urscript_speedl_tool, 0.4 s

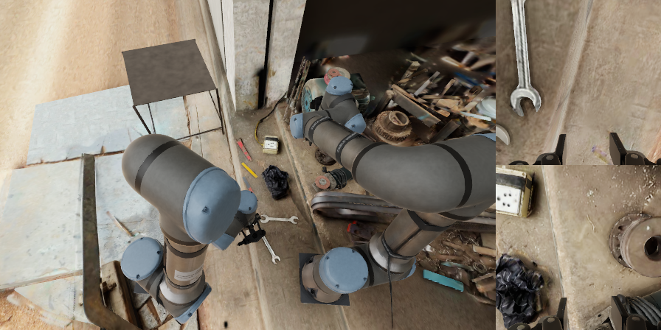R 300 883 624, 0 100 0, 100 0 7, 45. L -2 1063 302, -2 100 -1, -89 -2 -45, 44. Camera 1073, 1 87 50, 100 -2 0

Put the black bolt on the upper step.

speedl(in_tool([0.000, 0.000, 0.000, 0.00, 0.00, 0.00]), a=5) # right
rq_move(126) # right
speedl(in_tool([-0.241, 0.134, 0.072, -0.33, 0.11, 0.05]), a=5) # left
rq_move(127) # left
